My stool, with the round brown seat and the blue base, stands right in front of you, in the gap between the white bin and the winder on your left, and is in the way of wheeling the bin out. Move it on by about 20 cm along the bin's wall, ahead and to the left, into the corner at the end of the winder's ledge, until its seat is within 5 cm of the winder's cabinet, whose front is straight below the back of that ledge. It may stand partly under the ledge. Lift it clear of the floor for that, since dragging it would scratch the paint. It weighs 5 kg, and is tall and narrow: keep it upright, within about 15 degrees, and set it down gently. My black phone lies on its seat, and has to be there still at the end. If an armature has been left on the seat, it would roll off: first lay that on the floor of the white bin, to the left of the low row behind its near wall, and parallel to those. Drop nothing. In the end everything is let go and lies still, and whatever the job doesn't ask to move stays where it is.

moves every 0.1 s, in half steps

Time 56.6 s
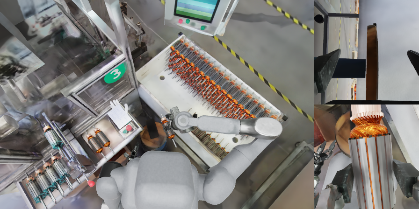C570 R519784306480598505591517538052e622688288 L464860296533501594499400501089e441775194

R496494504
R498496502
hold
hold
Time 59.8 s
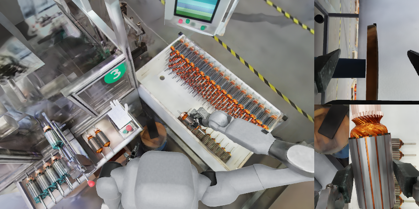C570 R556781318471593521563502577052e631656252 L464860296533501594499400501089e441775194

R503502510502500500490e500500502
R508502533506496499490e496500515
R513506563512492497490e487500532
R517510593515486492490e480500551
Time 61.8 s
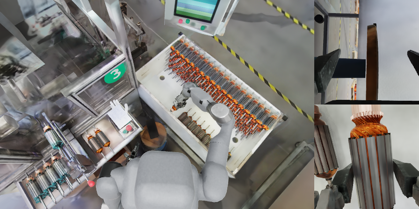C570 R548849369487599495434496575052e588717309 L464860296533501594499400501089e441775194

R503560473491488491490e470556497
R500534484495494494490e482534498
R498512496e492512499
hold
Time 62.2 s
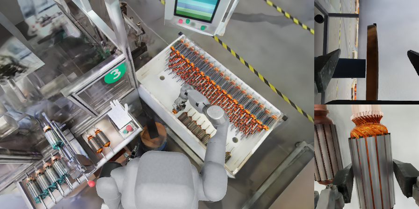C570 R549855366491599491431500572052e585724308 L464860296533501594499400501089e441775194

R498498504
R496498504
R496498502
hold
hold
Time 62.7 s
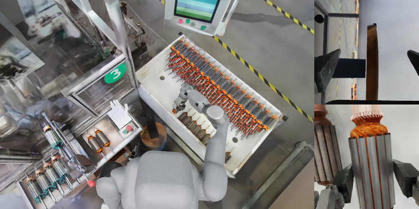C570 R548855366491599491431500572052e584724308 L464860296533501594499400501089e441775194

hold
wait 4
R502530502
R502560502
R504568496
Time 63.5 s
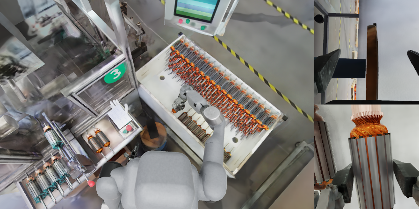C570 R548861368490599492431499572052e581728308 L464860296533501594499400501089e441775194

R505550489
R504530496
R504522500
R504522496
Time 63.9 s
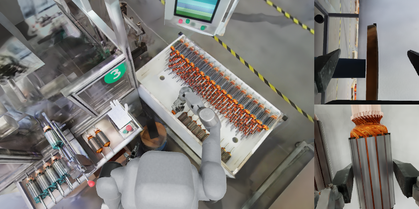C570 R548866367490599492431499573052e577733307 L464860296533501594499400501089e441775194

R503516494498500500514
R503512494
R503512494500500500496
R503512488498498498491
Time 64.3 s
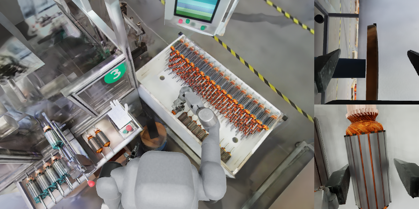C570 R548866368490599492431499573058e576734307 L464860296533501594499400501089e441775194

R502512486498500498491
R499512488
R499512488
R499512488
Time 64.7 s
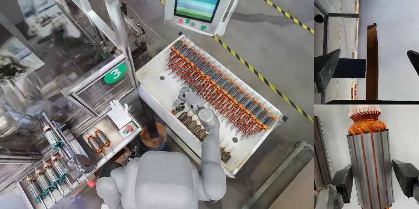C570 R549867368491599492431500573053e576734307 L464860296533501594499400501089e441775194

R499510490
R497510490498498500513
R499510490498498500513
R499510488498500500510
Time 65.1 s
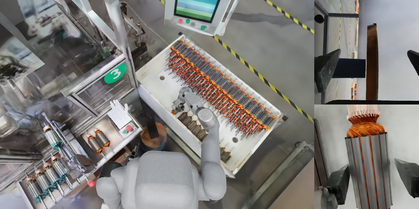C570 R548867368490599492431499572064e575734307 L464860296533501594499400501089e441775194

R505508489
R505504493
R506502497
R504502498
R504480498
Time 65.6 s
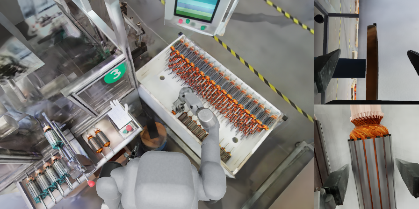C570 R548868366490599491431500573065e577733307 L464860296533501594499400501089e441775194

R502460500
R500420504500500500523
R496396504500500500523e569432502
R495380509502498502517e570426498
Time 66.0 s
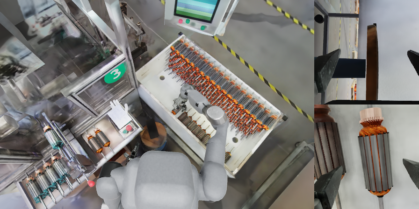C570 R549853366492599490431501573085e586723307 L464860296533501594499400501089e441775194

R489378507502498504506
R493378505
R494378505
R494378505
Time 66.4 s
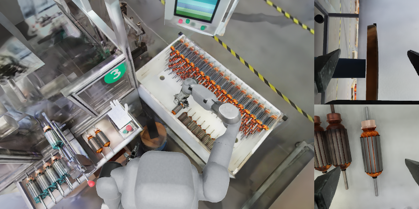C570 R549830366491599490431501572088e596709307 L464860296533501594499400501089e441775194

R497378506
R497380506
R497380506
R496380504
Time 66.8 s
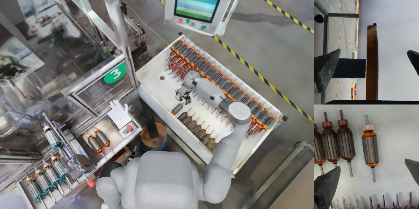C570 R549807366491599490431501572088e602697304 L464860296533501594499400501089e441775194

R497378506
R499378506
R497378506e502420486
R497424506e497440492
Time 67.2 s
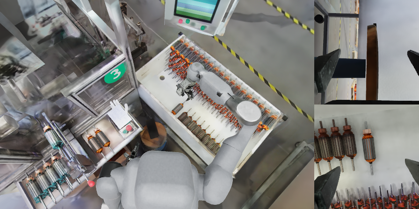C570 R548787366489599490431500573088e604686302 L464860296533501594499400501089e441775194

R505470507
R502502496
R500502496
hold
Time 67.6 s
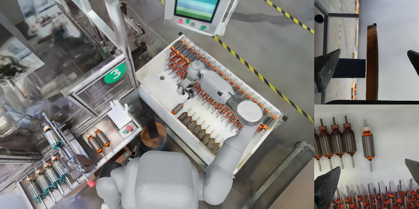C570 R548783367491599491431500572088e604683301 L464860296533501594499400501089e441775194

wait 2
R493504495500498504500e506508497
R476518481503488512500e525528489
R453532461508476521500e548554476
R433534439512468531500e568578460
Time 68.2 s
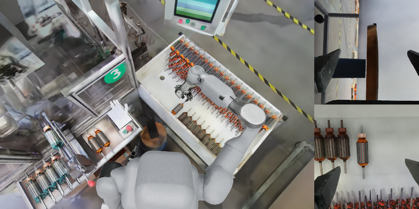C570 R544786364485599494425492566088e608687299 L464860296533501594499400501089e441775194

R421518428518462538500e580592443
R423492426527460543500e588596422
R435464425537460542500e588590404
R454440429542464535500e582576390
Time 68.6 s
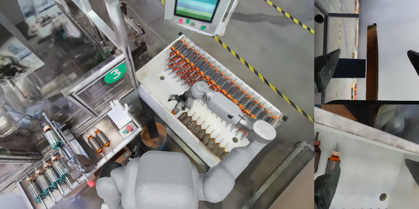C570 R529784351457590508416457532088e626706282 L464860296533501594499400501089e441775194

R472426429543468527500e570558387
R488424431542470519500e558540389
R501434436538474512500e547524400
R504450449529482505500e533512422
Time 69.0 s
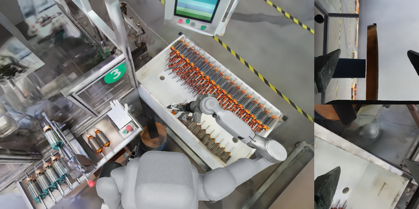C570 R526770339444580522418443500088e637714263 L464860296533501594499400501089e441775194

R504470465516490502500e519506452
R500486484506496501500e508502479
R502496498
hold
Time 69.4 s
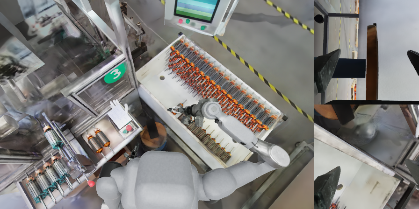C570 R526768336443578524419442495088e639715258 L464860296533501594499400501089e441775194

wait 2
R498502500e502502496
R492508497498502504500e500508496
R479518492495502511500e497518494
R466526486494504515500e495528493
R456534483490506519500e495536493
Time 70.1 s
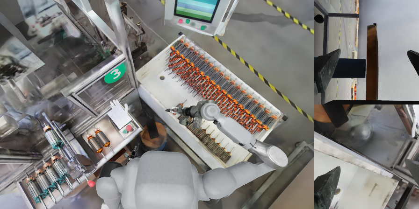C570 R522771334437574523423436499088e638719257 L464860296533501594499400501089e441775194

R447540476489508523500e493544489
R445544476487510526500e490552483
R442546470487512530500e489558475
R442546470485516532500e488560467
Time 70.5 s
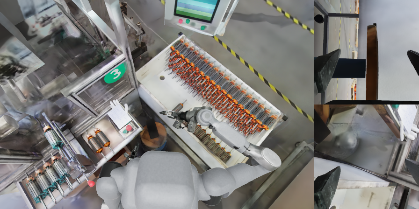C570 R511779331426562524438422510088e637729253 L464860296533501594499400501089e441775194

R446550466483518532500e485562459
R448546468485520532500e484564451
R456546467488522534500e483562442
R464544466488524534500e482558432
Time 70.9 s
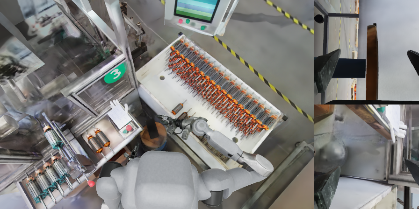C570 R501786326417546532460411523088e634740243 L464860296533501594499400501089e441775194

R476546466487528530500e481552424
R486544467487530528500e481546418
R496542464489532527500e480538412
R508540463493532523500e480528408
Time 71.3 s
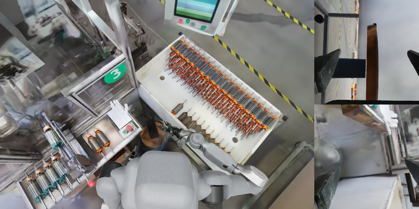C570 R500794321418531549485407534088e630748227 L464860296533501594499400501089e441775194

R518542460492532519500e479518406
R526538461494532517500e480510408
R531534456493530513500e482502411
R535534456495528509500e482494415
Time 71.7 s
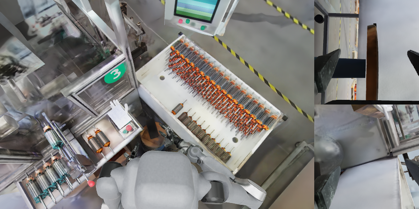C570 R506800314428525565502407537088e626750210 L464860296533501594499400501089e441775194

R535526458497526506500e483490423
R536524460496522504500e484486431
R532518462498518502500e488484443
R527514469498516502500e489486455
